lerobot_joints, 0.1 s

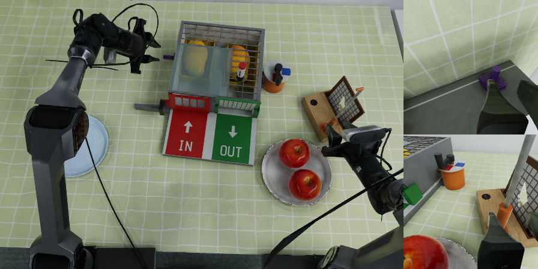R joints -32 103 -20 -50 -62 14, 345 -339 80, 89 21 -40, 22 -97 -2, 42. L joints -6 136 -121 -35 58 -69, 561 157 79, 33 -49 -80, 90 -9 43, 31. Camera -6 0 850, 38 2 -92, 4 -100 0
{"right_j1.pos": -31.6, "right_j2.pos": 102.8, "right_j3.pos": -19.7, "right_j4.pos": -49.6, "right_j5.pos": -61.9, "right_j6.pos": 14.1, "right_grip.pos": 42, "left_j1.pos": -5.9, "left_j2.pos": 135.9, "left_j3.pos": -120.5, "left_j4.pos": -34.8, "left_j5.pos": 57.5, "left_j6.pos": -68.6, "left_grip.pos": 31}

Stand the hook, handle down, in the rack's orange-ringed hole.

{"right_j1.pos": -35.9, "right_j2.pos": 99.2, "right_j3.pos": -17.6, "right_j4.pos": -55.7, "right_j5.pos": -62.3, "right_j6.pos": 16.1, "right_grip.pos": 42, "left_j1.pos": -5.9, "left_j2.pos": 135.9, "left_j3.pos": -120.5, "left_j4.pos": -34.8, "left_j5.pos": 57.5, "left_j6.pos": -68.6, "left_grip.pos": 32}
